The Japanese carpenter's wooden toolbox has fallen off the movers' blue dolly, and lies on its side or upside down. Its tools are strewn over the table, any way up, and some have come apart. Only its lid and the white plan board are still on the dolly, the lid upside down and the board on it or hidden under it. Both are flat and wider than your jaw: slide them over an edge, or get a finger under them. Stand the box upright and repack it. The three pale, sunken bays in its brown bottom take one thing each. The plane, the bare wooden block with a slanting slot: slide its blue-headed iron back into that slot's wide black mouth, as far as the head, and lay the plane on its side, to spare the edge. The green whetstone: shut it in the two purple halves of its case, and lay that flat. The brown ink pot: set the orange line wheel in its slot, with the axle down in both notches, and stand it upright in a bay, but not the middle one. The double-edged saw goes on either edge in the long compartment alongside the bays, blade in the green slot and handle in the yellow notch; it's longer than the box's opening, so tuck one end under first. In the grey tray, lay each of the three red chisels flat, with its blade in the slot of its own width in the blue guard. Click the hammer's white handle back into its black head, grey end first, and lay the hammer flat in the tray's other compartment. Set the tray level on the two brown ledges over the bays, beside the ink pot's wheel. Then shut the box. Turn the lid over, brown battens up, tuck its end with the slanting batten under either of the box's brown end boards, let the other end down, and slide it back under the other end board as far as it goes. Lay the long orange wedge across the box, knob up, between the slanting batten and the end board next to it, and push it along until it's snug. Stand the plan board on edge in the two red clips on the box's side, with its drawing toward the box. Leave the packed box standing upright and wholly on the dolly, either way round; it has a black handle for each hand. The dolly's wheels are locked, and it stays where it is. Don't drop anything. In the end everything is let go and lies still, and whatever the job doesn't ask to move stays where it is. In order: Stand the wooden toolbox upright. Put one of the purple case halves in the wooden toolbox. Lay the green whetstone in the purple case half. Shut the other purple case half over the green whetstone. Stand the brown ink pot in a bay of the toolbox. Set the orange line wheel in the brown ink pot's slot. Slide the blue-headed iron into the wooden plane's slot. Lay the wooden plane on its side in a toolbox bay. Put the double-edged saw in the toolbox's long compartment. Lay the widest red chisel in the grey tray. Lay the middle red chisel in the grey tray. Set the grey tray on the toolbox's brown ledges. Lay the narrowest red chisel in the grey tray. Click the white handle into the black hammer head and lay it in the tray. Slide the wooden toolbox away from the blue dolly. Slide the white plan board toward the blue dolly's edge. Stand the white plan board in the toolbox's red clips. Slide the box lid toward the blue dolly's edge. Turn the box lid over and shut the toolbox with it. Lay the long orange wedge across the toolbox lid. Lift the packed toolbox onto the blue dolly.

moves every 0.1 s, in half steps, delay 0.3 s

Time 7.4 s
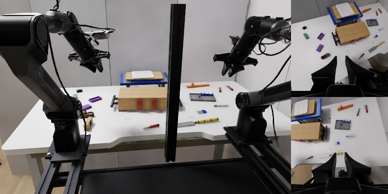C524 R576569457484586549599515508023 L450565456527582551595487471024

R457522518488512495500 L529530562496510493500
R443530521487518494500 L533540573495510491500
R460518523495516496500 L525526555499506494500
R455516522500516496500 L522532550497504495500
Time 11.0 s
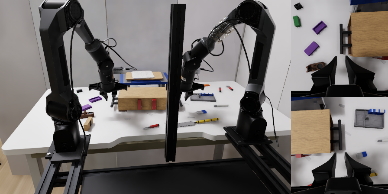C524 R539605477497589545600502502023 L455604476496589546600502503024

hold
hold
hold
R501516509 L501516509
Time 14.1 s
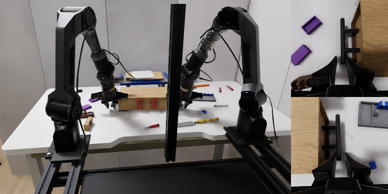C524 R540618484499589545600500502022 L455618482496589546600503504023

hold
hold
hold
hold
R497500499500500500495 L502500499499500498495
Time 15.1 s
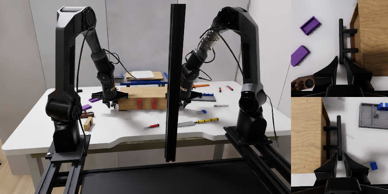C524 R539617485498589546600501502017 L455617483497589546600501503018

R505502497497500499495 L492500498499498503495
R503502498500500500495 L495500499499498503495
R503502498499500498495 L495500499499500503495
R506502499499502498508 L495500499500500500495
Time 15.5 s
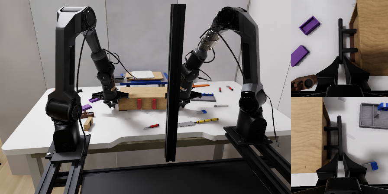C524 R539617485498589546600501502012 L456617483498589546600501503012

R505502497 L497500499500500500508
hold
L495500499
hold
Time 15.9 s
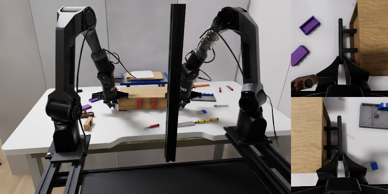C524 R539617485498589546600501503012 L456617483498589546600501503012

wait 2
R502490492502498499500 L501490490503500501500
R504480484 L502480483
R507472480504500500500 L503470482505500501500
R509464483509500499500 L506462487508502502500
R507456489512500500500 L505458493511500503500
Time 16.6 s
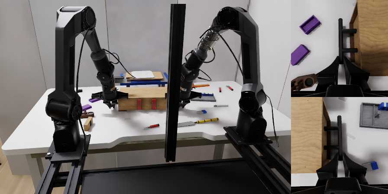C524 R539617484498589545600501503012 L456617481498589545600501503012

R508454493513500499500 L504456495513500502500
R508454493513500499500 L504454495513500502500
R509452495513500499500 L504454495512500500500
R507452496513500499500 L505454497513500502500
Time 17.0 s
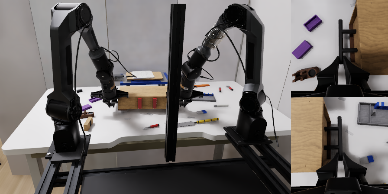C524 R539613479497588547600502503012 L456613477498588547600501503012

R508452498514500496500 L505454497513500502500
R509452499514500496500 L506454499513500502500
R509452499515500498500 L507454500513500502500
R510452501515500498500 L508454502514500501500
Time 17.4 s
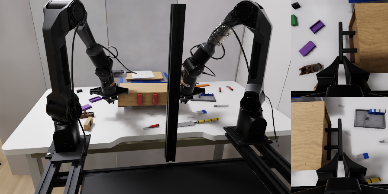C524 R540608477497586551600502503012 L457607475498585552600501503012

R509450504516500500500 L506452503514500501500
R507462505513500499500 L505464504512500500500
R506474506509500499500 L504478507507500500500
R504484507506500499500 L503486505
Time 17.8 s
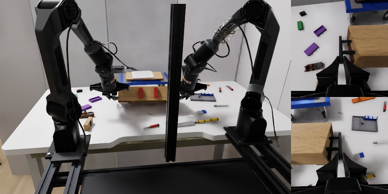C524 R541601476497583556600501504012 L457601474497582557600501503012

R503484510506500499500 L502488508
R503484510506500499500 L502488508
R505486509506500499500 L502488508
R504488507506500499500 L502488508
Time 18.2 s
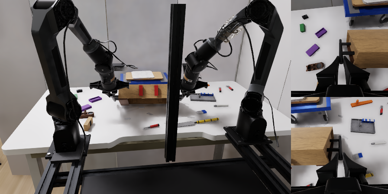C524 R541599476497582558600501504012 L458599474498581559600501503012

R502490508 L501490506
R501492506 L500494504
R500496504 L499496503
hold
hold
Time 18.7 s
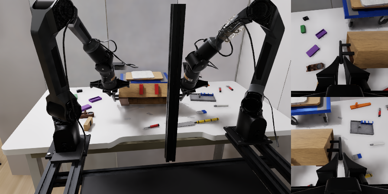C524 R541598477497581559600501504012 L458598474497580560600501503012

hold
R501486502491502501490 L499488503491500501490
R503474501482502501490 L499474503484500500490
R500472500472500500490 L501472502474500499490
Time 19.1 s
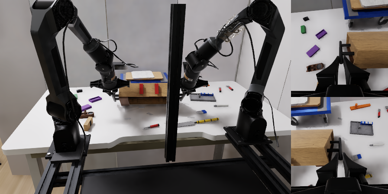C524 R541598477497580560600501504012 L458598475497580560600501503012

R501476497468500500490 L501478497469500499490
R500482496465500499490 L500486496467500498490
R501488495465500499490 L501490495467500498490
R504492495465500499490 L502496496464500498490
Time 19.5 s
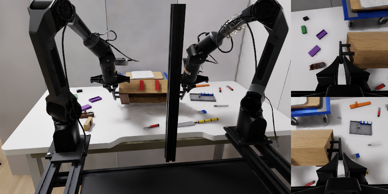C524 R542594478498585553600501503012 L458593476497585553600501503012

R502496496465500499490 L502502496464500498490
R501502497463500500490 L500506496464498498490
R500506500465500499490 L500508496465498499490
R498508501465500499490 L498512497465498499490
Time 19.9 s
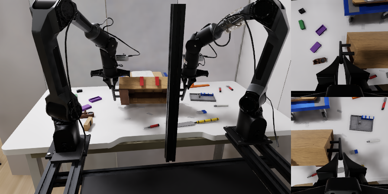C524 R542590477498593536600501503012 L459590475497593536600502503012

R498512501466500501490 L499514498465498499490
R500516500466500501490 L499518498465498499490
R499518498463502500490 L501520497465498499490
R497522499469500502490 L498522497469498499490
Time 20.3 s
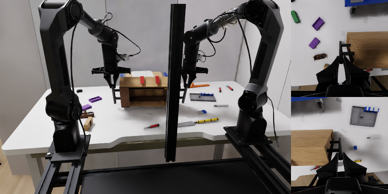C524 R542590478499598518600501503012 L459590476498598518600501503012

R497524499473500502490 L498524497474498499490
R496526498478502501490 L498526497478498499490
R496524498482502501490 L498524497481500499490
R497524495485502502490 L497524495487500501490
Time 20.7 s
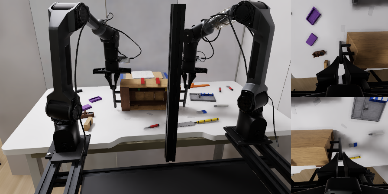C524 R543592478499600501600501503012 L460592476499600501600501503012

R498522492487502501490 L498522492489500502490
R498522492489502502490 L498522489491498501490
R498522489491502501490 L497522490491498501490
R498522489491502501490 L497522490491500501490
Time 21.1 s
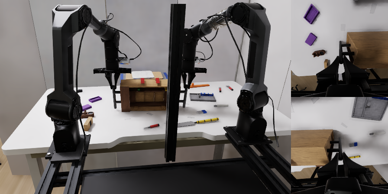C524 R543592479499600496600501503012 L459592477499600496600501503012

R499522491491502501490 L497522490493500500490
R498522489491502501490 L497520490494500501490
R498522489491502501490 L497520490494500501490
R499522491493502500514 L498520489494500501514
R498522489493502500510 L497520490494500501511
R498522489491502501507 L497520490494498501507
R495508496 L501508497
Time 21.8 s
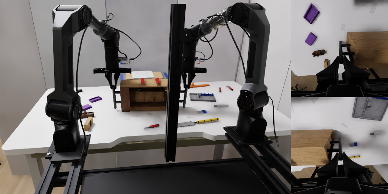C524 R543592479499600496600501503013 L459592477499600495600501503013

R496500500 L502498503
R497498502 L501496506
R498498504 L500496504
R498498504 L500496504
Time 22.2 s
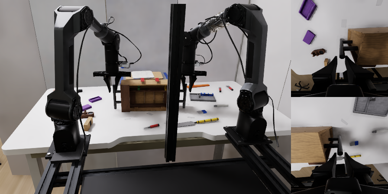C524 R543595478500600491600501503022 L459595475498600491600502501022

R498490501 L501490502
R498484501 L501484502
R498472501 L501470502
R497458502 L502458503
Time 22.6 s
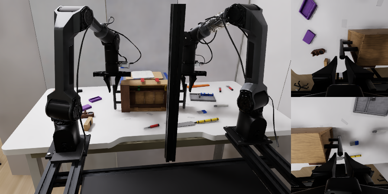C524 R543595477500600490600501503022 L459595475498600491600502503022

R497442502 L503444501
R498436501506500503500 L502436499
R498452501506500503500 L501452497
R498470501 L501472497
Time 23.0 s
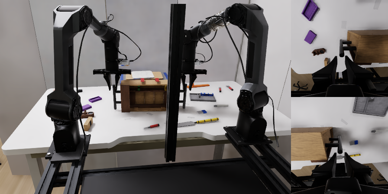C524 R543593478500600490600501503022 L459592476498600492600502503022

R498484501 L501486497
R498488501 L502490499
R498488501 L502490499
R498490501 L502492499
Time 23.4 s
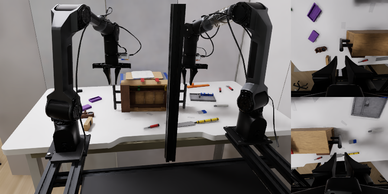C524 R543587478498600492600502503022 L459586476498600492600502504022

R498492501 L502494499
R498496501 L500494500
hold
hold
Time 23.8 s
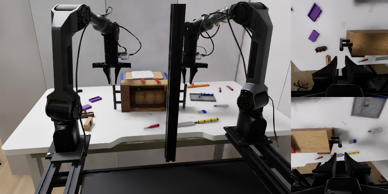C524 R543586478498600493600502503022 L459585476498600492600502504022

hold
hold
hold
L496504514503500498500
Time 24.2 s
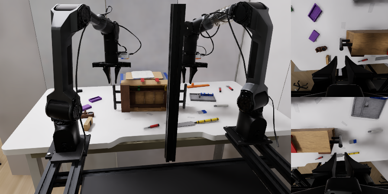C524 R543585478498600493600503503022 L459585476498600492600502504022

L491512552515492494500
L482522601531486489500
L465530643542478485500
L452532660548476486500
L446526647544476488500
L457518608534484492500
L476512562520492495500
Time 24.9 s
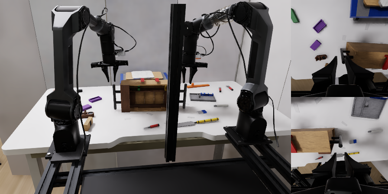C524 R543585478498600493600503503022 L455587490504600507599495513022

L492508530511498498500
L500506516
L500506512
L500508512
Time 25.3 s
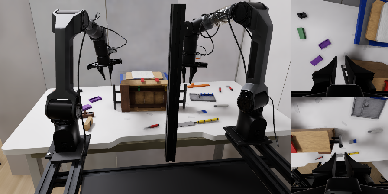C524 R543585478498600493600503503022 L448590505506597523597488521022

L502508511
L501506509
L500504504
hold
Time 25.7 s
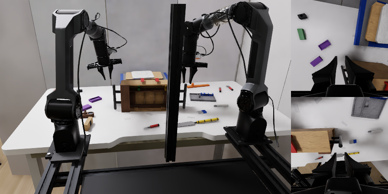C524 R543585478498600493600503503022 L448590506507597524597488521022

hold
hold
hold
R501496497506500499500 L505496488504502502500
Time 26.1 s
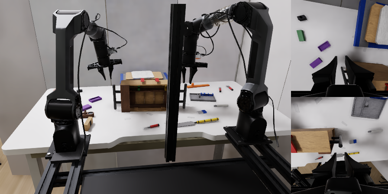C524 R543585478498600493600503503022 L448590507507596526597488521022

R502494496513500499500 L508490477507504505500
R501490495525500499500 L513482458513504506500
R503488498535500501500 L514472448518506508500
R499486503546500503500 L517468437525506511500
R497484506551500505500 L518466432528506512500
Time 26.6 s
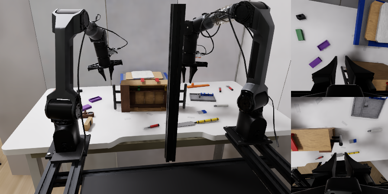C524 R543584476498600496600502503022 L449591504507596527597488519022

R495488507554500506500 L520470426530508512500
R494492506554500506500 L520476426530508512500
R493502504554498506500 L520486426531508510500
R491508505550498506500 L518492432528506509500
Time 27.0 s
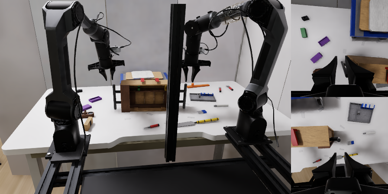C524 R544581474500599517600500503022 L453586493503592538599491514022

R490508506536496507500 L512494454522504506500
R488508507532496507500 L508496463517504506500
R488510503527494507500 L508498465517504506500
R488512500525494507500 L508500465515504505500
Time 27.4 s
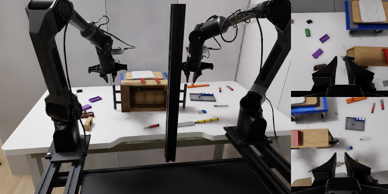C524 R545582473501591542600498501022 L456585481499585552600496508022

R488510500522494506500 L505500469514502504500
R487506501515494505500 L503496482511500503500
R487506501513494506500 L503496485508500502500
R488508500510492506500 L501498486508500502500
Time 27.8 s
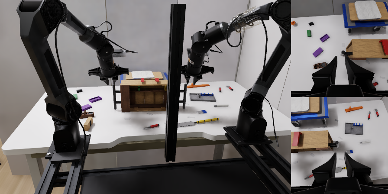C524 R545583472501584555600498501022 L457585475498581559600499505022

R489510497512494505500 L496500481506500503500
R489510497511494503500 L495500480507500505500
R489510497511492503500 L496500481507500505500
R494512497508494502500 L493500483506500506500
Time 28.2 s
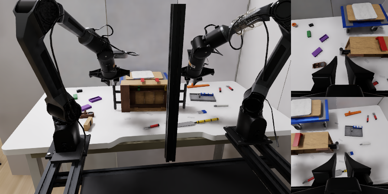C524 R545584473501579561600499501022 L459585473498578562600499504022

R494512497504494500500 L490498490505498504500
R494510497502494499500 L488498495503498505500
R494510497500494500500 L487496498503496505500
R496512498499494498500 L487496498503496505500
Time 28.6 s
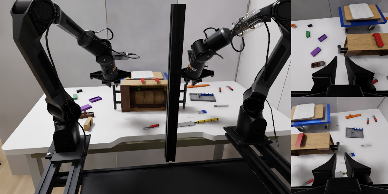C524 R544584472499576565600501501022 L461585470500576565600499502022

R496512498499494498500 L486498496502496503500
R495510499499494498500 L487498498
R495506499 L490498499
R495504499 L493498500
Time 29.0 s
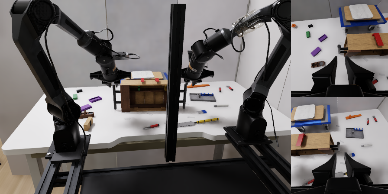C524 R544584472499575566600501501022 L461585470499576565600499502022

L496500500
hold
hold
hold
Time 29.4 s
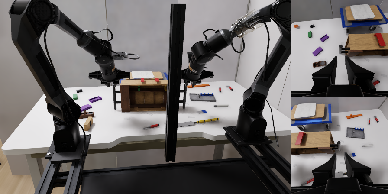C524 R544585472498575566600500503022 L459585470498575566600501503022

hold
R501498509 L498500508
R499498519503500501500 L497498515503500501500
R498498520 L498498517
R496496521 L502498520
R496494521504500502500 L505500520503500501500
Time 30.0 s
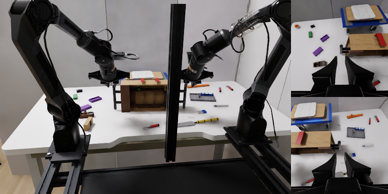C524 R544585472497575566600500504022 L459585470497575566600501504022

R496492521 L508498521
R492490523505498504500 L509498523503502498500
R493490520 L508498521
R493490516 L509498516
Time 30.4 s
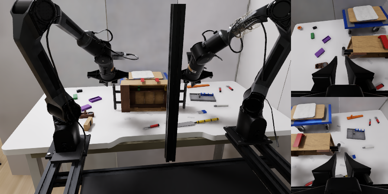C524 R544586475497575566600500504022 L457585472495574567600503505022

R494490510 L510498510
R495492507 L511498507
R495492507 L511500507
R494490506 L511500507
